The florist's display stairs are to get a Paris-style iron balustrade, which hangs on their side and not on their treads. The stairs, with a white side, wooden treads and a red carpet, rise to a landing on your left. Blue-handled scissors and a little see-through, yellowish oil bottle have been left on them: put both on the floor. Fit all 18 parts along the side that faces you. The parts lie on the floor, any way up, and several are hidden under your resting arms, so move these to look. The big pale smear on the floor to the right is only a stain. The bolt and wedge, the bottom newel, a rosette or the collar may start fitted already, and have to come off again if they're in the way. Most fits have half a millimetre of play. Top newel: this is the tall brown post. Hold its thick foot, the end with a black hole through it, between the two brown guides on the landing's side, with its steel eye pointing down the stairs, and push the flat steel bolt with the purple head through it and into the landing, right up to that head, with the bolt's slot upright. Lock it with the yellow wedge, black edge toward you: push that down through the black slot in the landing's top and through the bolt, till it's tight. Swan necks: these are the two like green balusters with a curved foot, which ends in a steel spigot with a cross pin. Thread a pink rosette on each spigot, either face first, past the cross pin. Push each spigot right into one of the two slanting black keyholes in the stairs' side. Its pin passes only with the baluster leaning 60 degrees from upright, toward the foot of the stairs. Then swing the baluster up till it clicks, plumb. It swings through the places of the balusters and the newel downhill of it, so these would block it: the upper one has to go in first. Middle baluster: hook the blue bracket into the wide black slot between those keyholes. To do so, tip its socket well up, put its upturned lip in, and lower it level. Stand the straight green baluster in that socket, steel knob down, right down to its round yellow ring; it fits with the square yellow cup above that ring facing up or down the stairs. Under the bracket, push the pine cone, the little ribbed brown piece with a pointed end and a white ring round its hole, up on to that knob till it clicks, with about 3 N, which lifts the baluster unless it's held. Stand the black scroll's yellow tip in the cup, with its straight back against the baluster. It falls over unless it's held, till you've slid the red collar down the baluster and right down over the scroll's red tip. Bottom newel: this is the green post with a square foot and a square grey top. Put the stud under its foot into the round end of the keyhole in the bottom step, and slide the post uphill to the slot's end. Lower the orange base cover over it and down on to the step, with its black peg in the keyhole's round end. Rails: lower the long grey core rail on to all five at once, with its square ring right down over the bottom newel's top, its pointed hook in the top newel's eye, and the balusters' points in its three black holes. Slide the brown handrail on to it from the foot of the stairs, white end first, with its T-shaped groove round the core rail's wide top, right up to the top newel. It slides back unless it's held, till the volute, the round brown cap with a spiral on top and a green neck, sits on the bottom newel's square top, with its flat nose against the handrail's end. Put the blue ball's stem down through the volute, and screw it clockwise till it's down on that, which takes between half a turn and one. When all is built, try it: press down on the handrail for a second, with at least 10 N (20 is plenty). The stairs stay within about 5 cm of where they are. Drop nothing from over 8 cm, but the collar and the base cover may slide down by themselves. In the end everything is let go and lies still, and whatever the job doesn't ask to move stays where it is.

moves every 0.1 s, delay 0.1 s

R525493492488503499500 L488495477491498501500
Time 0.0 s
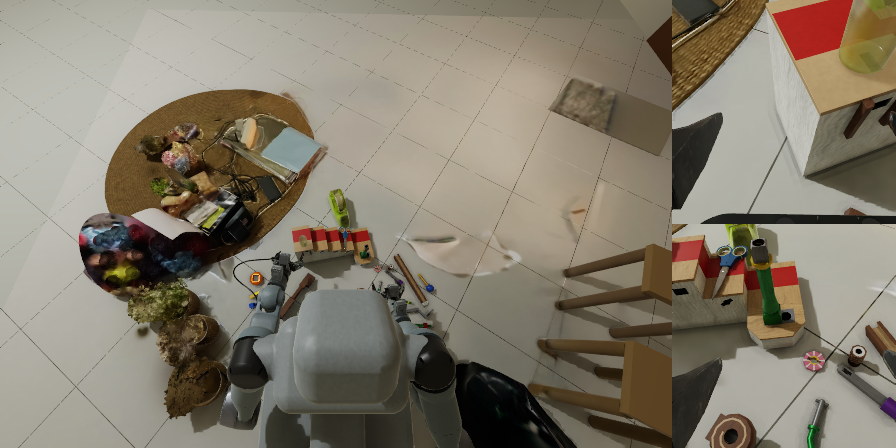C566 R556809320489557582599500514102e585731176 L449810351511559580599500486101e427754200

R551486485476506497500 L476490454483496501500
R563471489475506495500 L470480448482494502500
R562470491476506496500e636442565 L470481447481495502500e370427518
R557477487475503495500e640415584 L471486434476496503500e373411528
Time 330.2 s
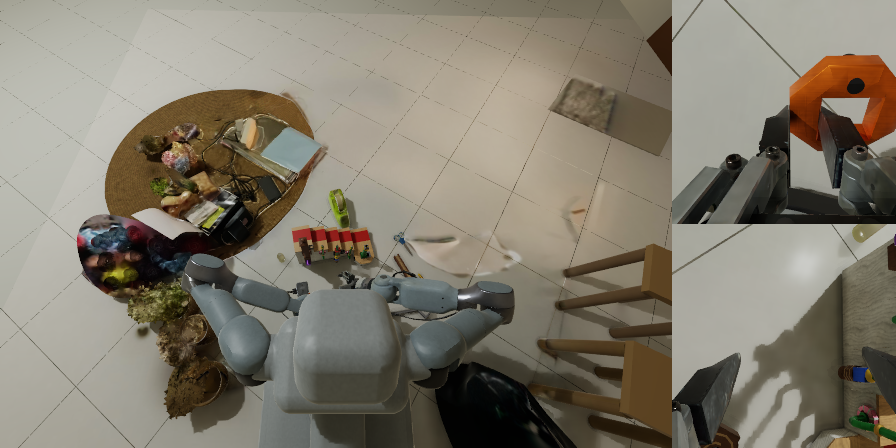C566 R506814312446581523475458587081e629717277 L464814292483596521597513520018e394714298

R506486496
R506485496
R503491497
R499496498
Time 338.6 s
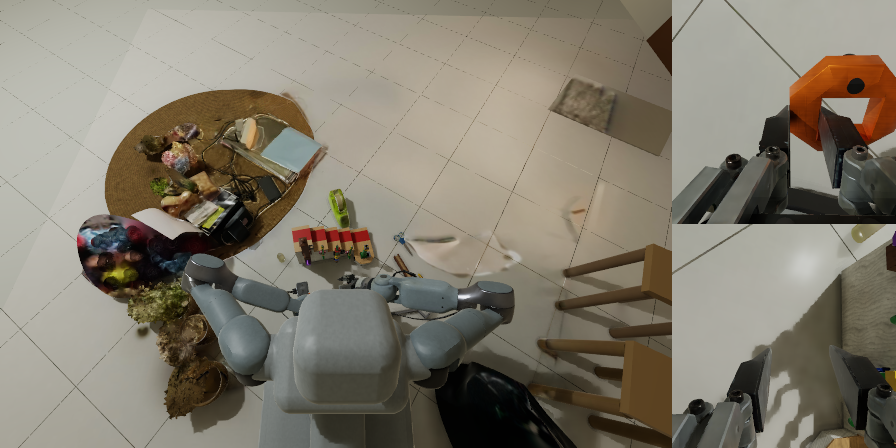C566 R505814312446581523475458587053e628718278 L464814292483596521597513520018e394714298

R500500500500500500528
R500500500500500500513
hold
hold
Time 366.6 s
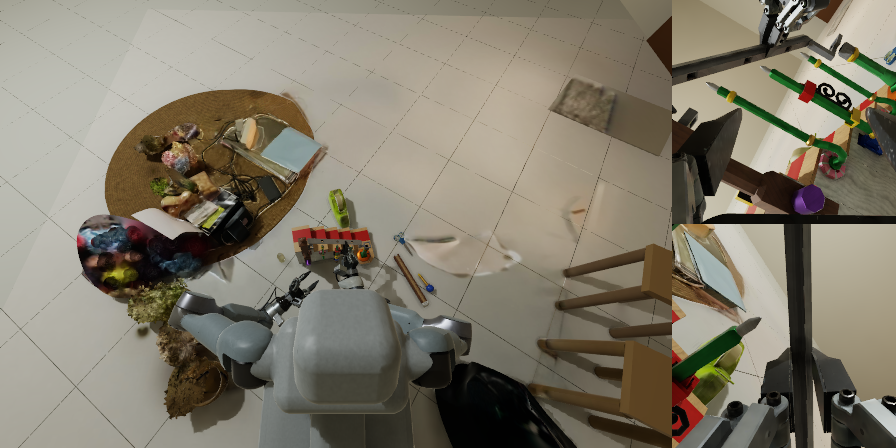C566 R511788357479498598549413509013e607752254 L480801322574490566539586468080e384728272

R499502498
R499501499
R499501499
R499501499e497503496
R499501499e497503496
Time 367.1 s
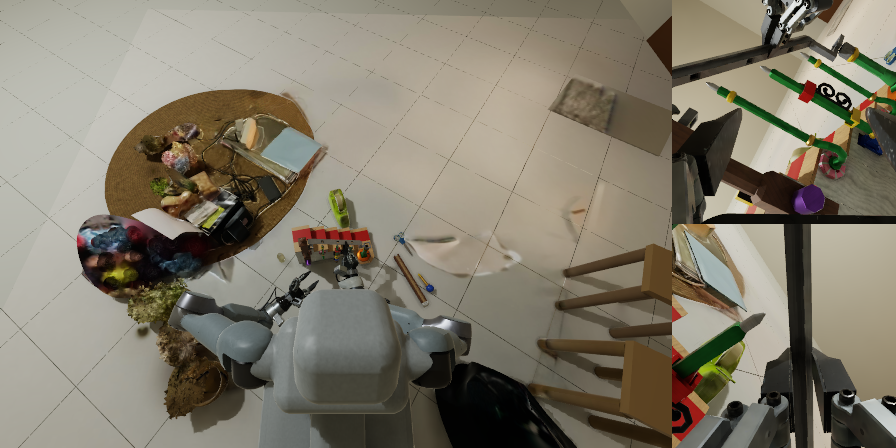C566 R511788356479498598549413509013e607752254 L480801322574490566539586468080e384728272

R499501499
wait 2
R499501499
R499502499
hold
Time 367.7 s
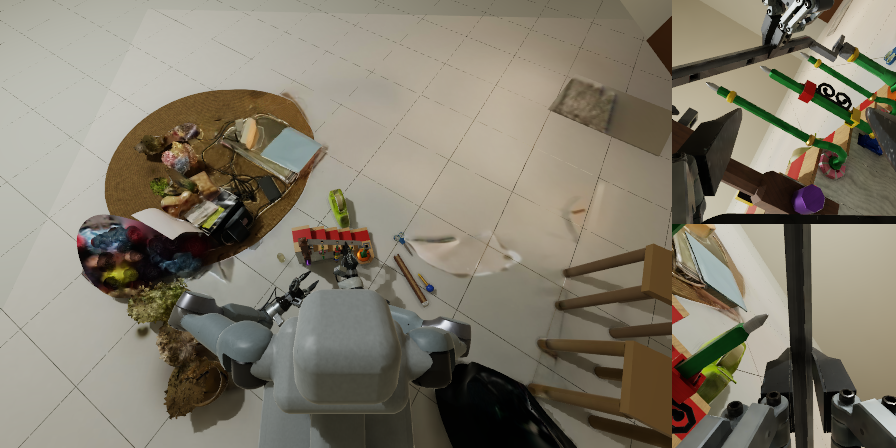C566 R511789356479498598549413509013e606753253 L480801322574490566539586468080e384728272

R500501500
R500502500
R500503500e496504494
R500504500e495504493
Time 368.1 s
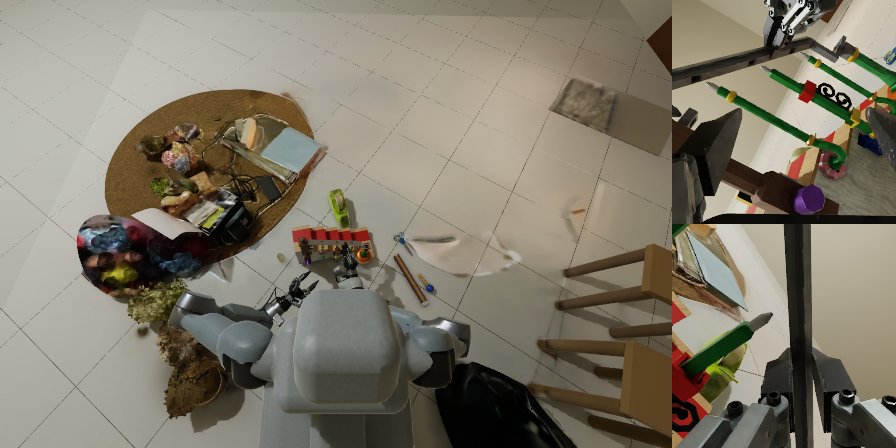C566 R511789356479498598549413509013e606753253 L480801322574490566539586468080e384728272

R501506500
R501505500
R501504500
R500503499
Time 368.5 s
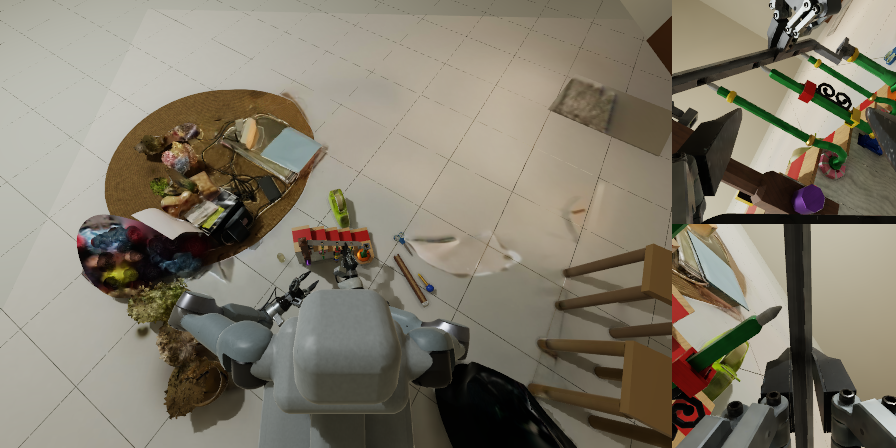C566 R511791356479498598549413509013e605754251 L480801322574490566539586468080e384728272

hold
hold
hold
R500501500
R500503500
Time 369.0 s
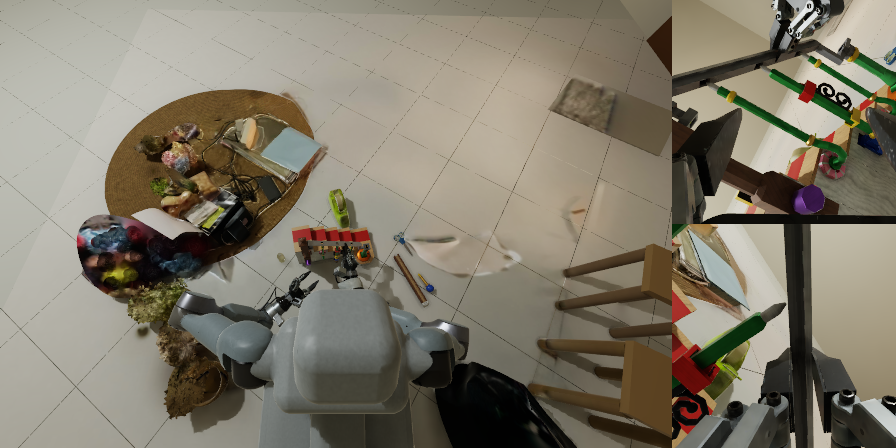C566 R511792356479498598549413509013e604754251 L480801322574490566539586468080e384728272

R500504500500501500490
R500505499
R501506499
R501507500
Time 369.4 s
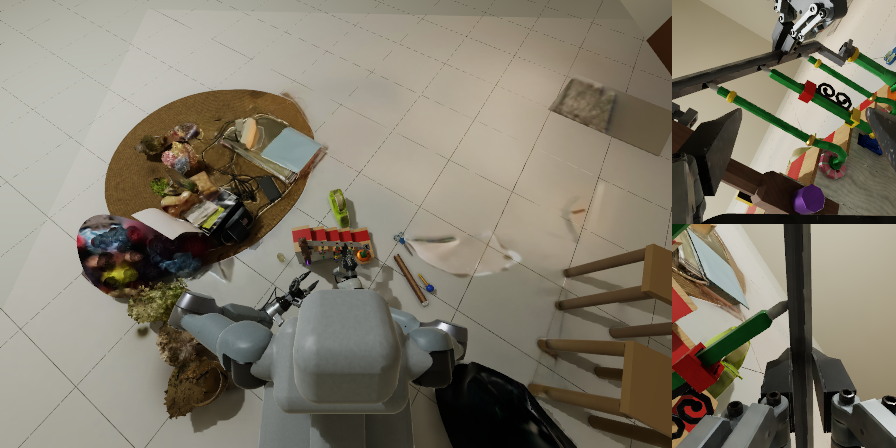C566 R511793356480498598549414508013e603755251 L480801322574490566539586468080e384728272

R500507500
R500506500
R500504500e498502494
R500502500e498502494
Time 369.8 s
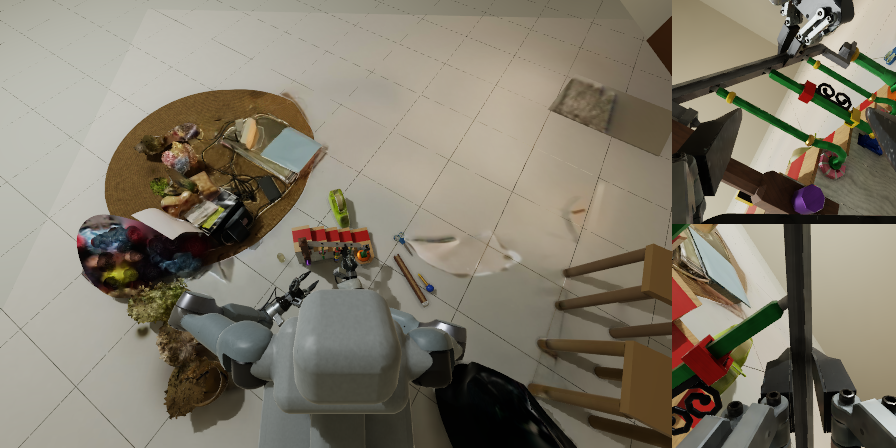C566 R511795356480498598549413508013e603756250 L480801322574490566539586468080e384728272

R501502500
hold
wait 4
R500501500500500500514
R500501500500500500513
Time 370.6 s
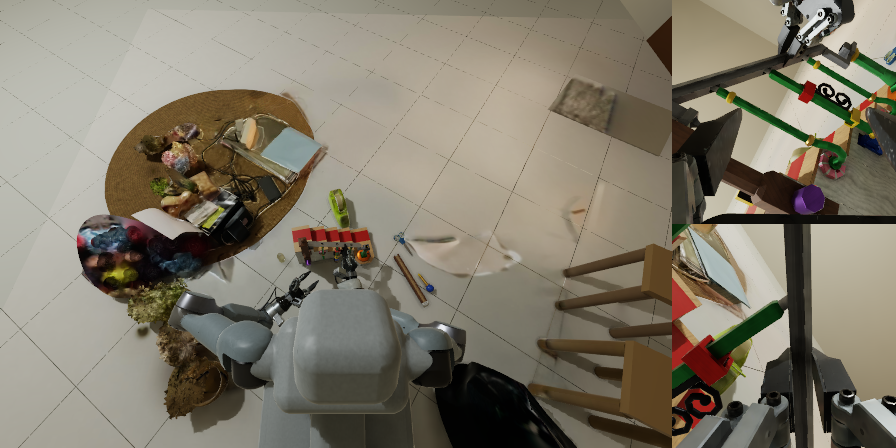C566 R511795356480498598550414508014e602756249 L480801322574490566539586468080e384728272

R500501500500500500511
hold
hold
hold
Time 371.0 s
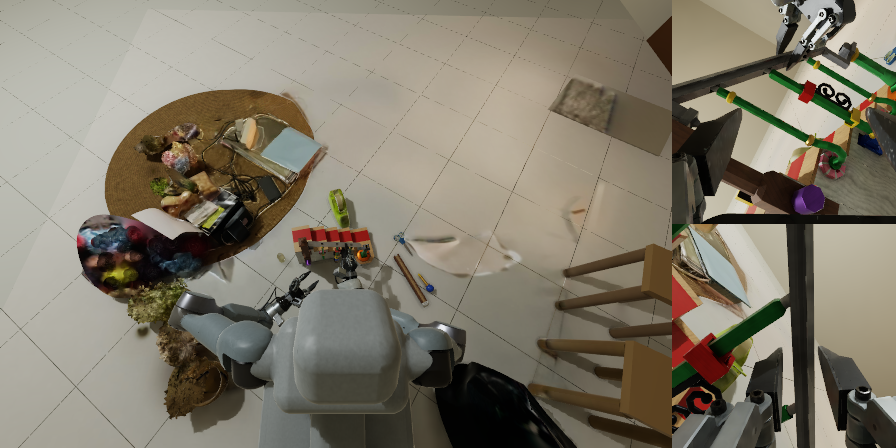C566 R511795356480498598549413508025e603756248 L480801322574490566539586468080e384728272

hold
R502499490
R504499480
R505500475
R504499475
R502499485
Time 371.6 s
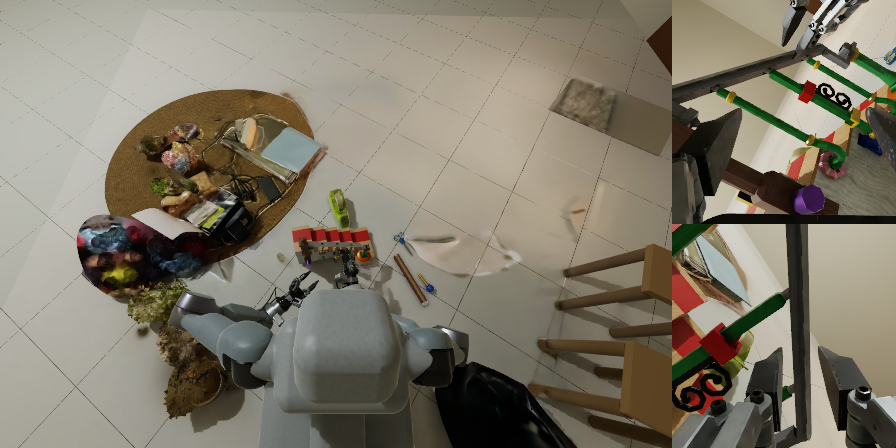C566 R513795348480498598550414508025e604755245 L480801322574490566539586468080e384728272

R500499494e500501492
R500498499e499501495
hold
hold
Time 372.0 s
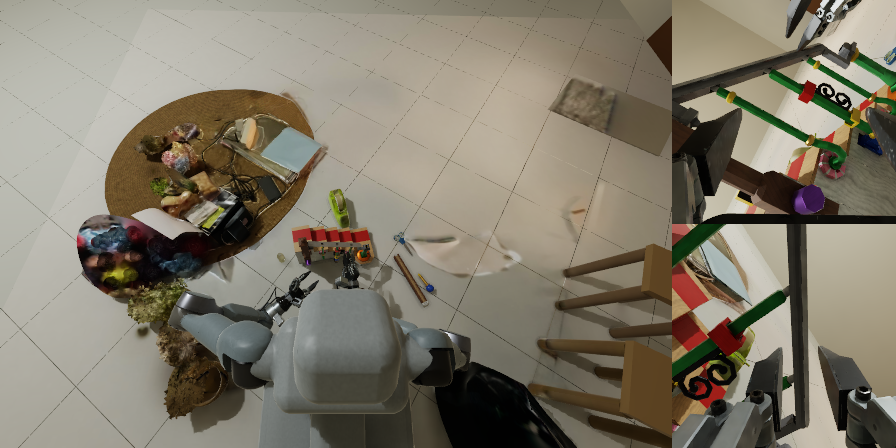C566 R513795346480498598549413508025e605754242 L480801322574490566539586468080e384728272

hold
R524513495492503505528
R549528490483505509528
R561534487479505509518
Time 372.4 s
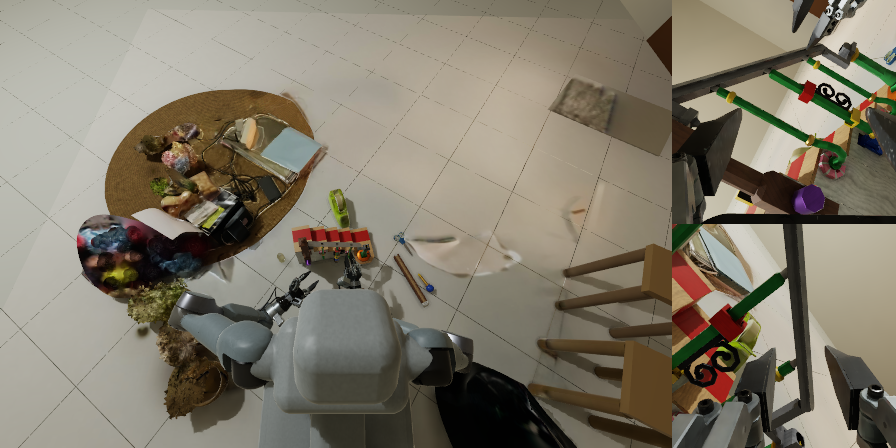C566 R522802344483509598556419517048e610750240 L480801322574490566539586468080e384728272

R558530488480504509505
R557528488480504510500
R559530488480505509500e532463485
R558529488480505509500e528462488
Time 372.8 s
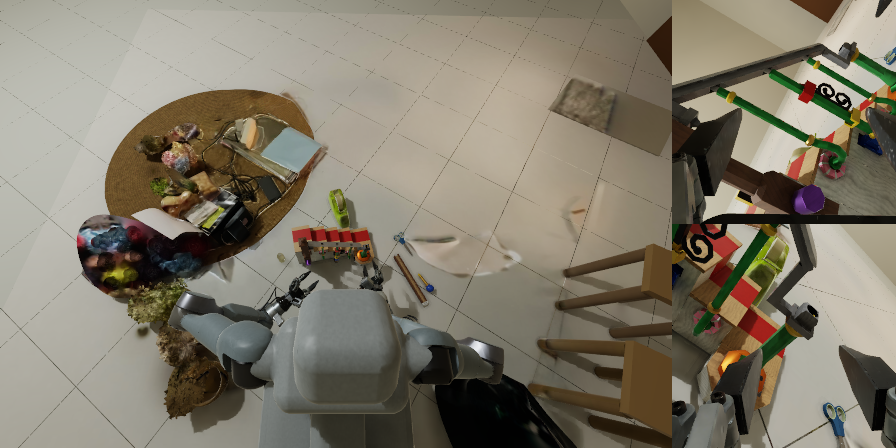C566 R546816338486537592569437536053e625736235 L480801322574490566539586468080e384728272

R559530488480505509500
R560529489481505509500
R560530489481505509500
R562532489480504508500
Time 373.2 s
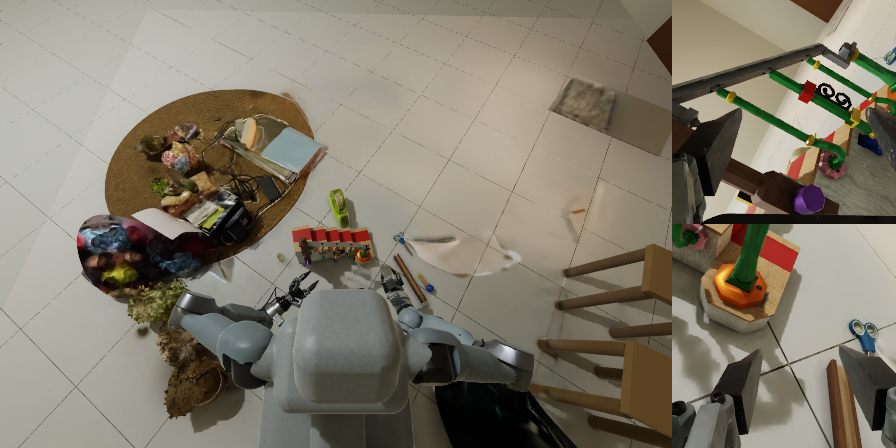C566 R569830332485561578581463546053e635721234 L480801322574490566539586468080e384728272

R564532490480504507500
R565531492480505507500
R565531492480505508500
R560527493484504506500e501497501
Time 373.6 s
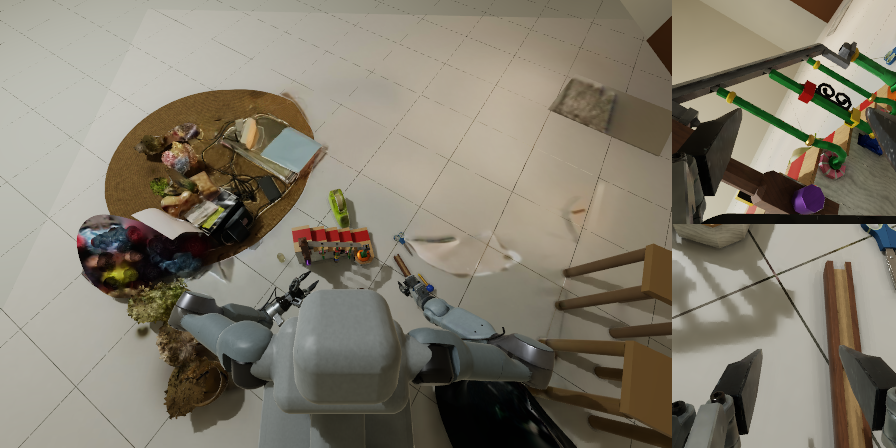C566 R591844325477580556587491548053e639711236 L480801322574490566539586468080e384728272

R556524495486504504500e498505500
R532515497492503502500
R515504502
hold
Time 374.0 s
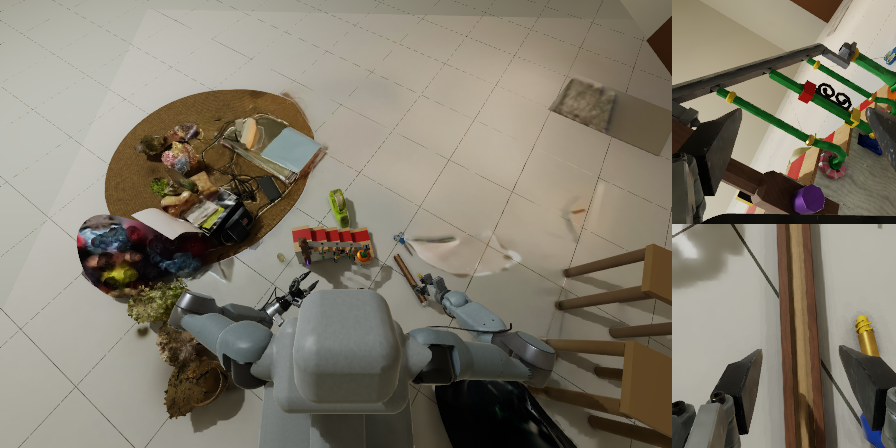C566 R605850324476585547589500546053e639713237 L480801322574490566539586468080e384728272

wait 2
R497511505502500496500
R495523510504501492500
R491527511502501495500
R495525511
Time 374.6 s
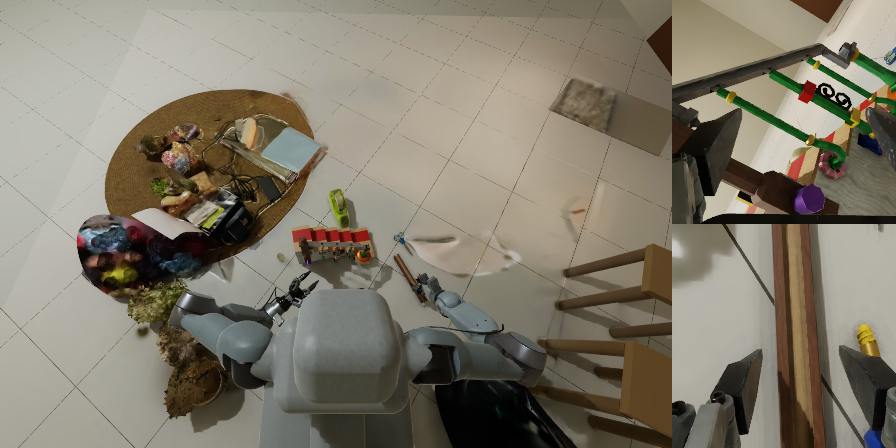C566 R602857327482585550589493545053e636719237 L480801322574490566539586468080e384728272

R502517511
R502512505
R502506501
R501503500
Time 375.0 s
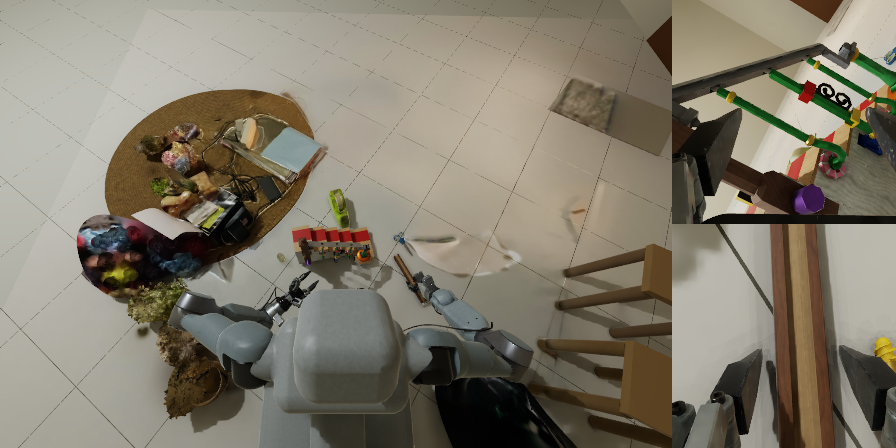C566 R602862330482585550589492545053e633725239 L480801322574490566539586468080e384728272

R502501499
hold
hold
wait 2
R501501499500500500460
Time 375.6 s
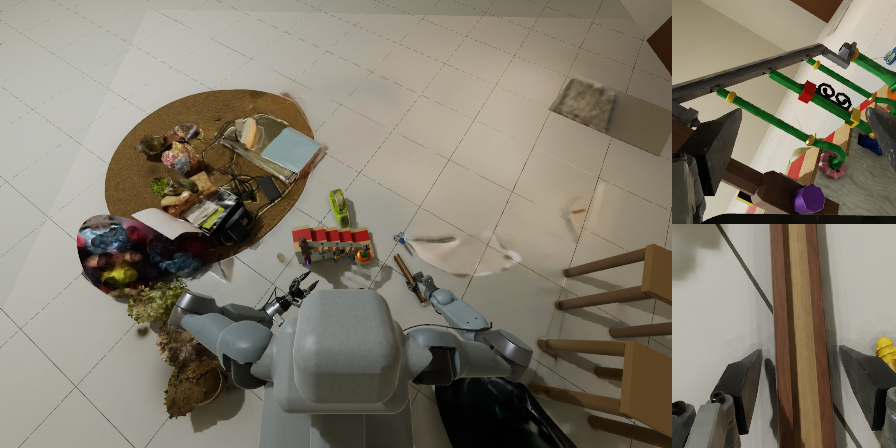C566 R602862330482585550589492545053e633726239 L480801322574490566539586468080e384728272

R501500500500500500460
R501500500500500500460
R500500500500500500467
R500500500500500500467
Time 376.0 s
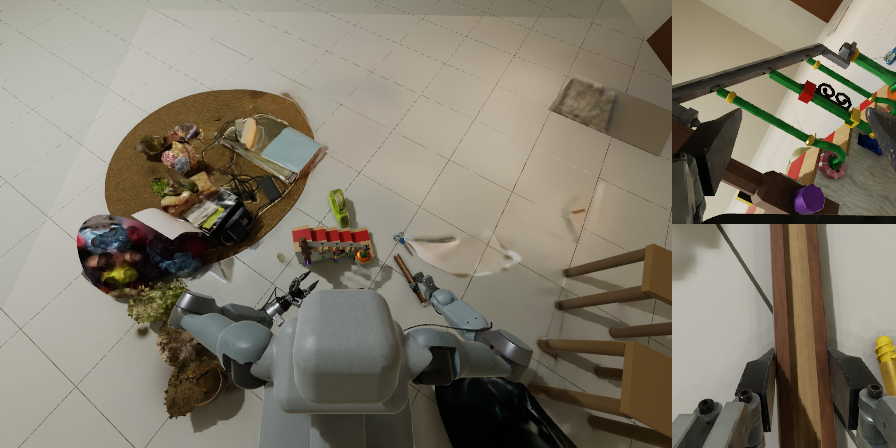C566 R603862330482585550589492545034e633725239 L480801322574490566539586468080e384727272

R500500500500500500467
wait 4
R496481500500498500490 L513497500487503505466
R493461499501496500490 L526493499475505510466
R471454500505488502490 L534478499474506508476
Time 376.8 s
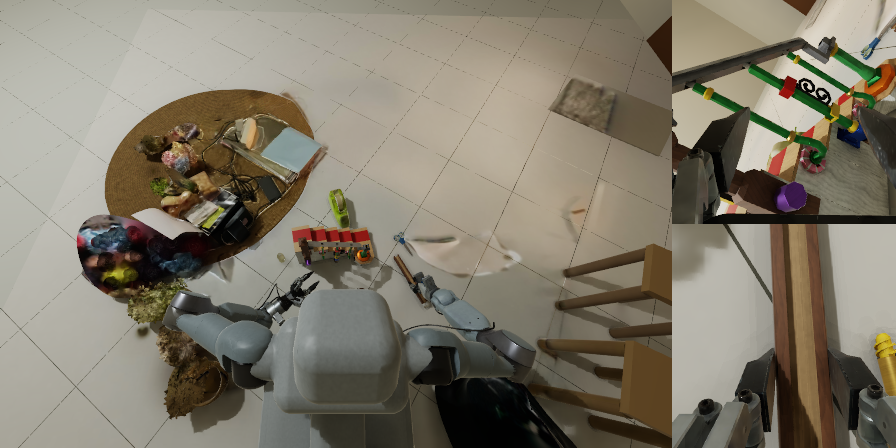C566 R602855329482585549588491547034e635721239 L483804322576511564529582451052e380720271

R448458497506480503490 L539476496473506507494
R437462492506477504490 L537478498473506509500
R439462493507477504490 L538477497474507509500
R441461494507477504490 L538475500475506508500e500486510
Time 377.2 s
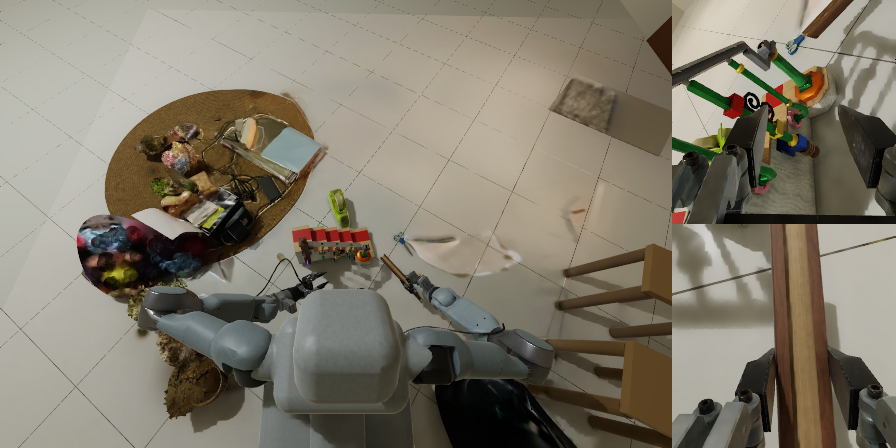C566 R581840327464580548569488571034e639711239 L497800320576547545513557418046e374706273

R441460495507477504490 L537477500475506509500e507494520
R441460495507477504490e501496501 L532479502479506507500
R441460495507477504490e500500501 L526482504484505505500
R441460496507478504490 L513492504492502503500
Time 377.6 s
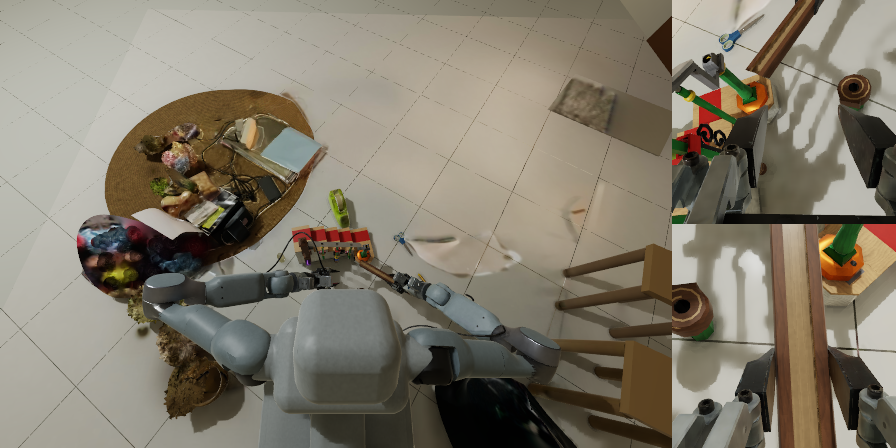C566 R558825323445574539542484589034e640708240 L509795318571568519501526403046e376703280

R440459497507477504490 L505495505
R440458496507477504490
R441459496508477504490
R452467496506482504490
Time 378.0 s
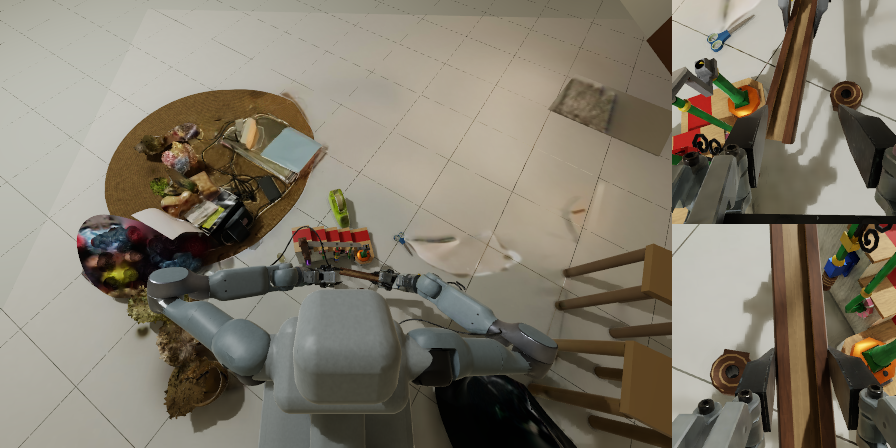C566 R536810320432569525510476596034e639711243 L511793319571568518500525403046e378703283

R464474498504487503490
R482487499502494501490
R492493502
R497498501
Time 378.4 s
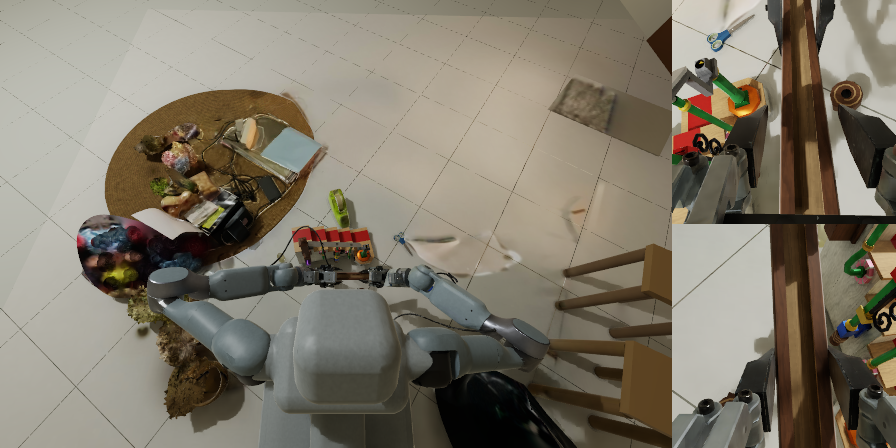C566 R527804319428567519500473596034e638714246 L510793319571568518500525403046e378703283

R497498501
R497497500
R497498500
R498498501
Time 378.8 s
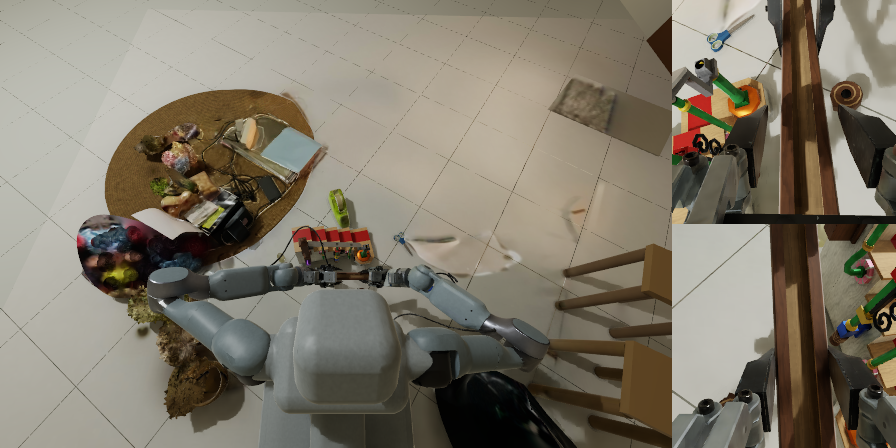C566 R527804319428567519501473596034e638714246 L511793319571568518500525403046e378703284

hold
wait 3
L506509502499500499500
L512517504497499497500
L514520504497499497500
